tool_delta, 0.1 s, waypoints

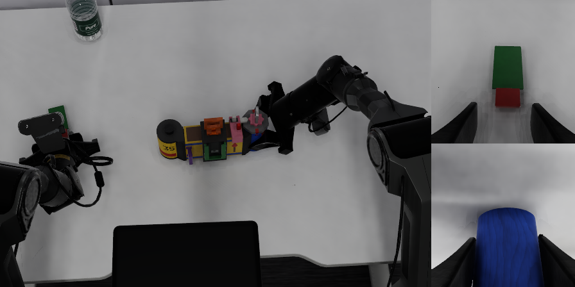R 78 1114 578, -61 79 -6, 10 0 -99, 49. L -301 1115 562, -23 64 73, 96 1 29, 42. Camera 1144, 0 89 45, 100 0 0

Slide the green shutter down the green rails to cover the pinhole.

R500500500500500500488 L504502513497502499499
